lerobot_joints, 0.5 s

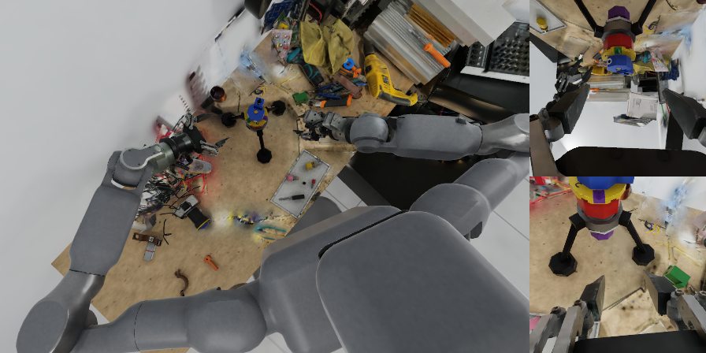R joints -25 17 -34 131 66 -40 18, 400 -131 152, 51 37 -78, 72 -68 15, 50. L joints -28 -19 75 -105 122 -8 -41, 459 121 265, 22 -80 -56, 97 24 5, 87. Camera 172 95 1094, 11 -5 -99, -39 -92 0
{"right_j1.pos": -25.4, "right_j2.pos": 17.4, "right_j3.pos": -34.2, "right_j4.pos": 131.1, "right_j5.pos": 65.9, "right_j6.pos": -40.5, "right_j7.pos": 18.4, "right_grip.pos": 57, "left_j1.pos": -27.9, "left_j2.pos": -19.0, "left_j3.pos": 74.9, "left_j4.pos": -105.4, "left_j5.pos": 122.0, "left_j6.pos": -8.3, "left_j7.pos": -40.9, "left_grip.pos": 99}

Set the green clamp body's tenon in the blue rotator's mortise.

{"right_j1.pos": 4.6, "right_j2.pos": 18.8, "right_j3.pos": -56.6, "right_j4.pos": 113.9, "right_j5.pos": 44.9, "right_j6.pos": -41.3, "right_j7.pos": -22.3, "right_grip.pos": 56, "left_j1.pos": -27.9, "left_j2.pos": -19.0, "left_j3.pos": 74.9, "left_j4.pos": -105.4, "left_j5.pos": 122.0, "left_j6.pos": -8.3, "left_j7.pos": -40.9, "left_grip.pos": 100}
